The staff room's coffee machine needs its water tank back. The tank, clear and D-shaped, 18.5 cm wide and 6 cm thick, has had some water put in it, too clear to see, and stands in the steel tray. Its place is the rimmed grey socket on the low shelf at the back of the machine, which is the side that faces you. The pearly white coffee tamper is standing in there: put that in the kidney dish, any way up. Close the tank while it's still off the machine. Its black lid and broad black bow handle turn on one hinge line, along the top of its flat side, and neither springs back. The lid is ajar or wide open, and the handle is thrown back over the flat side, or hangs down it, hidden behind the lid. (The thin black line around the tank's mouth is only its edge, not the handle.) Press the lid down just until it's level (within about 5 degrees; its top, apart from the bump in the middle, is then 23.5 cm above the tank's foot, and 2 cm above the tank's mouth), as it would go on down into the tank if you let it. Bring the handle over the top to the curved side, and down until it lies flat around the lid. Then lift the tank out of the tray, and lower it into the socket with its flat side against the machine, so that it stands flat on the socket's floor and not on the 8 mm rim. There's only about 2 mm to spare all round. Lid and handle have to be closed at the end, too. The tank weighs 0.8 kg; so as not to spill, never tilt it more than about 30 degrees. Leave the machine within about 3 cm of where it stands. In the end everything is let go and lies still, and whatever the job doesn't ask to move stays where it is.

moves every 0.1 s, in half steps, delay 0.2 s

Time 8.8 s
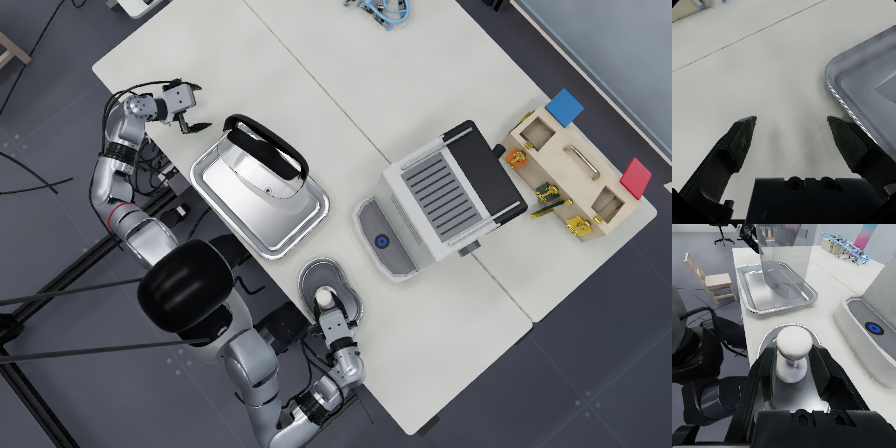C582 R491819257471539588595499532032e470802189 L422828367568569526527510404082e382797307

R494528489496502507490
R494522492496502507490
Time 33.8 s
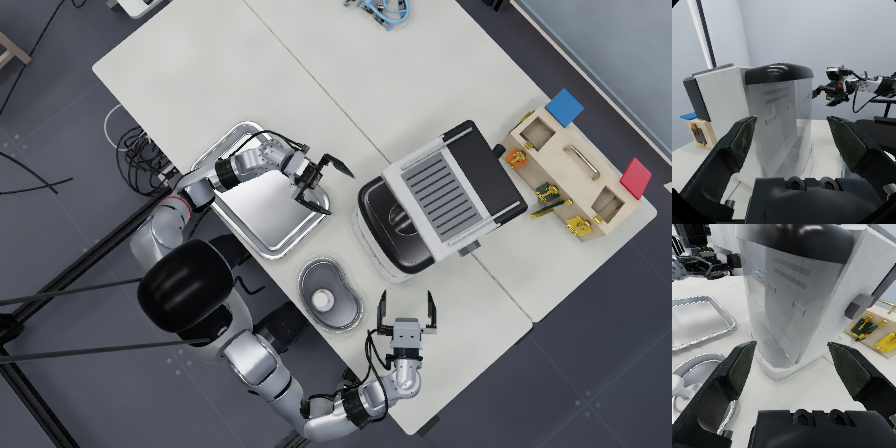C582 R532794257511521597599489491081e488796196 L501788306581481444444508417081e422808312

R481514497496492507500 L492484500494504495500
R483516498495492509500 L494484500494504495500
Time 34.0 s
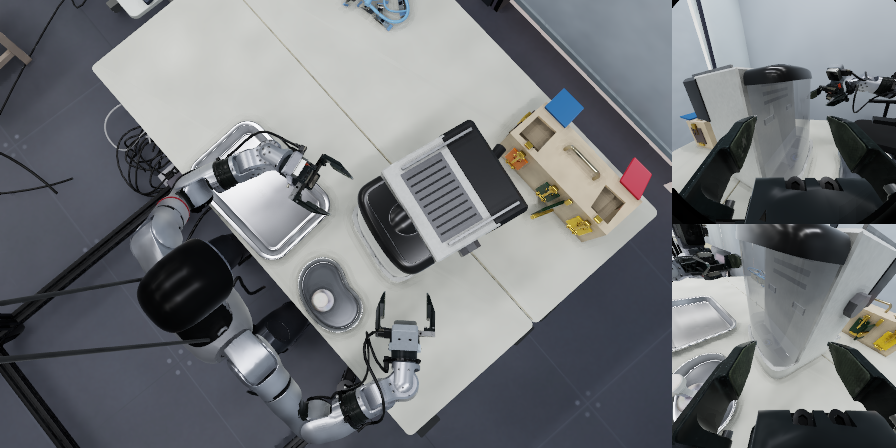C582 R532794256511520597599489491081e488796195 L500788305580481444444508417081e421809312

R481516497495492509500 L494484500494504495500
R481516497495492509500 L494484500494504495500
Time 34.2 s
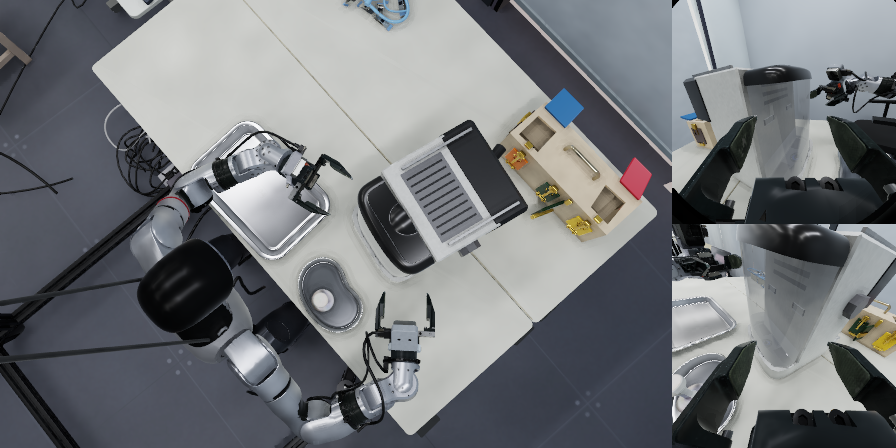C582 R532794256511520597599489491081e488796195 L500788306580481444444507417081e421809312

R486514498496494507500 L496486499496504496500
R492508500497496506500 L499490499
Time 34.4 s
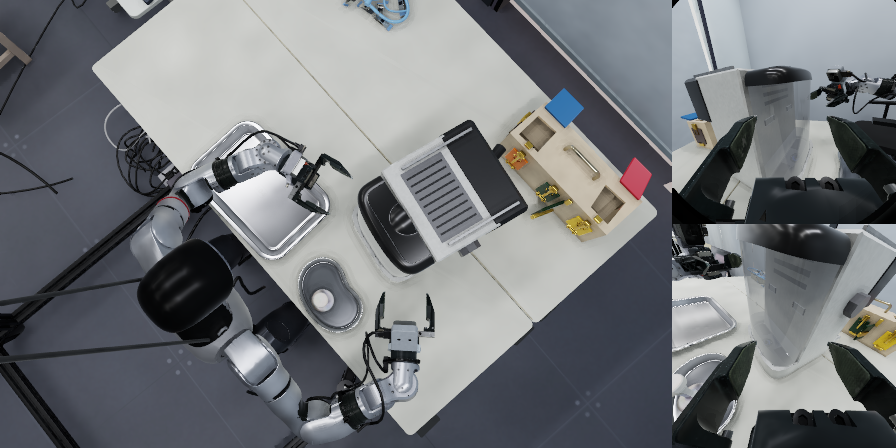C582 R531795256509522597599491493081e487796195 L500787306580479444444507418081e421809312

R494504500 L499494499
R497504500
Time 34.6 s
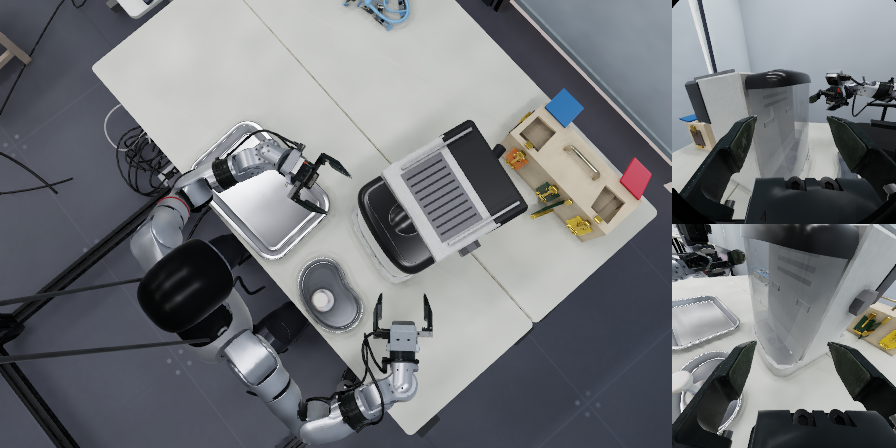C582 R530796256508522597599492494081e487796195 L500786306579478443443507418081e422808312

hold
hold
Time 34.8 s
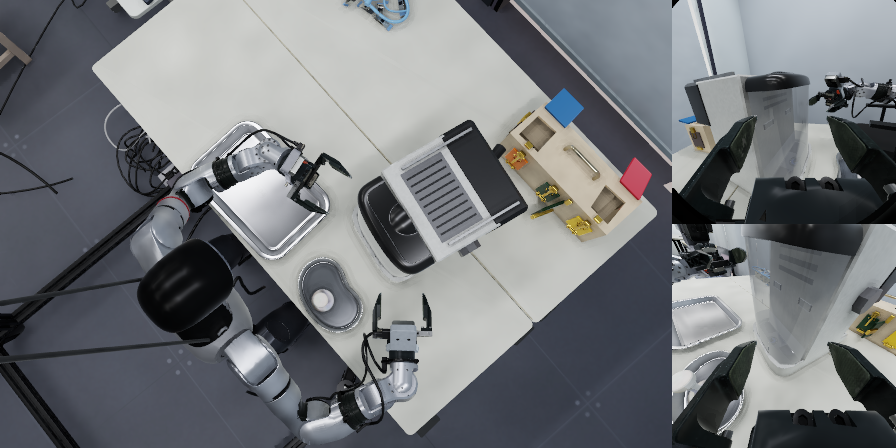C582 R530796256508523597600493494081e487796195 L499786306579478443443507418081e422808312

hold
hold
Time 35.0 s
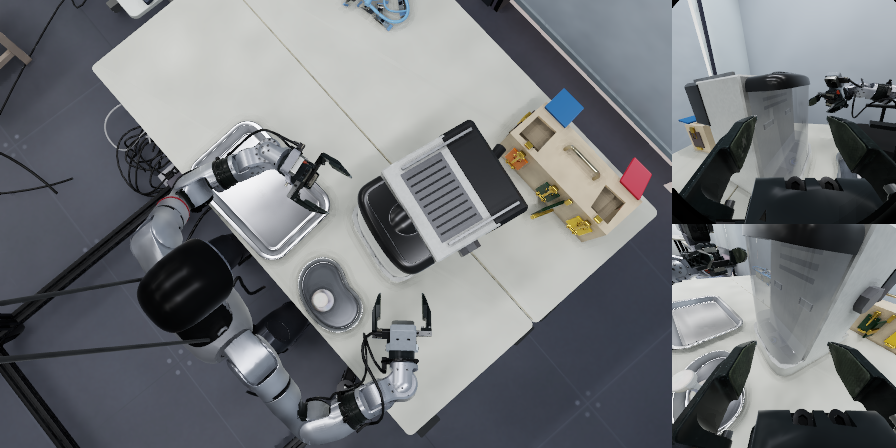C582 R530796256507523597600493494081e487796195 L499786306579478443443507418081e422808312

hold
hold
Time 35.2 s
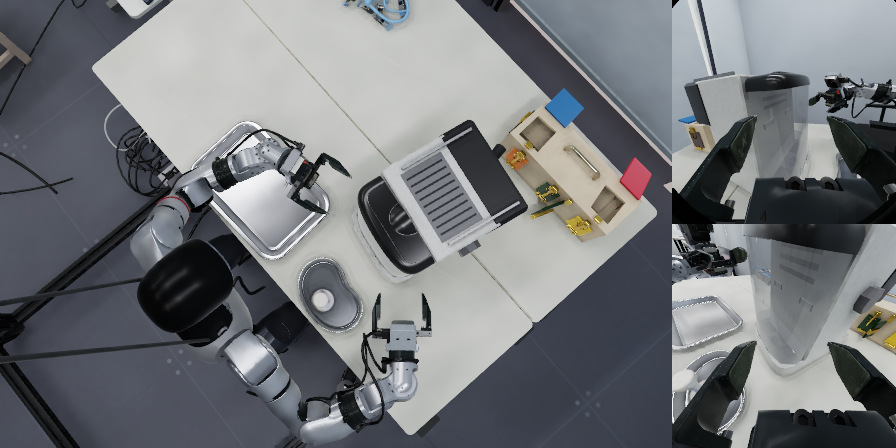C582 R530796256507523597600493494081e487796195 L500786306579478443443507418081e422808312

hold
hold
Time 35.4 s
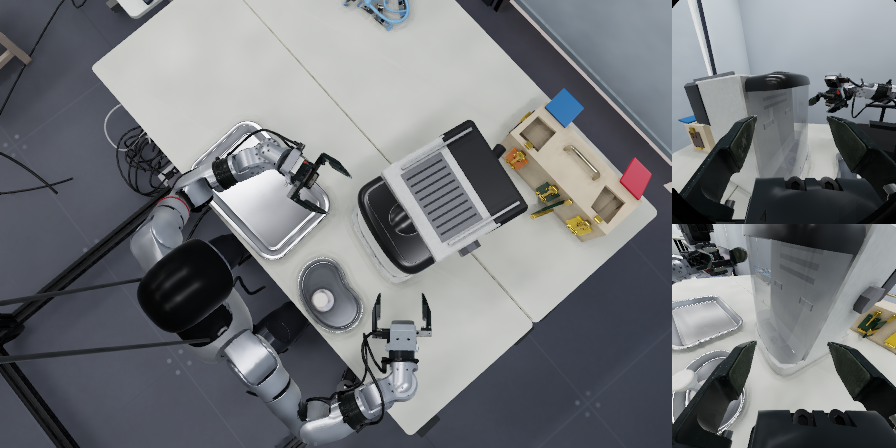C582 R530796256507523597600493494081e487796195 L500786306579478443443507418081e422808312

hold
hold
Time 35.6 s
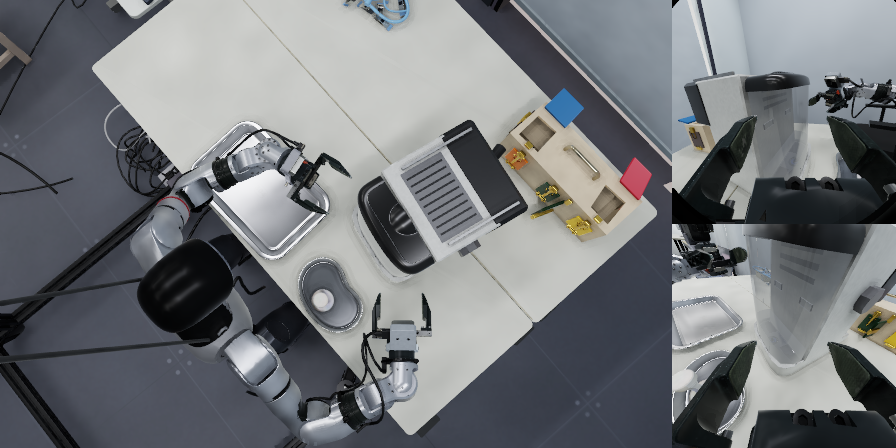C582 R530796256507523597600493494081e487796195 L499786306579478443443507418081e422808312

hold
hold
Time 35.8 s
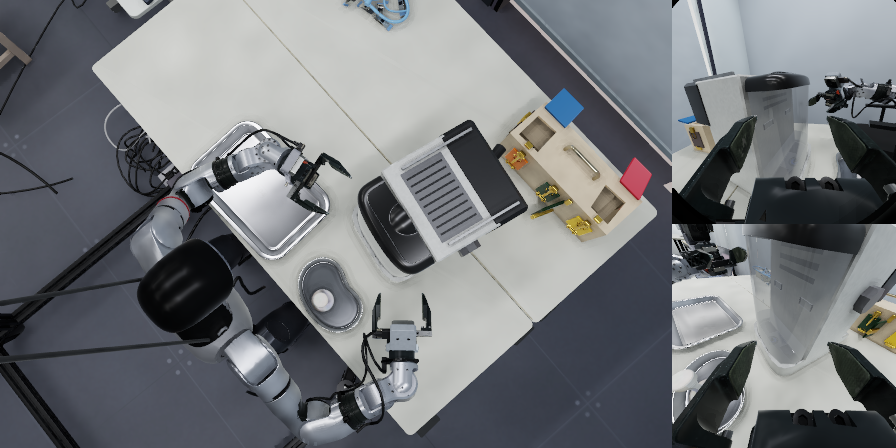C582 R530796256507523597600493494081e487796195 L499786306579478443443507418081e422808312

hold
hold
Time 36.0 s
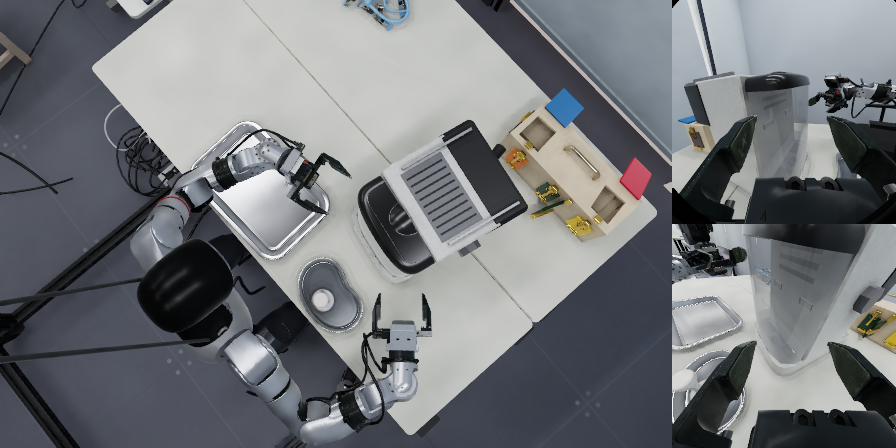C582 R530796256507523597600493494081e487796195 L499786306579478443443507418081e422808312

done
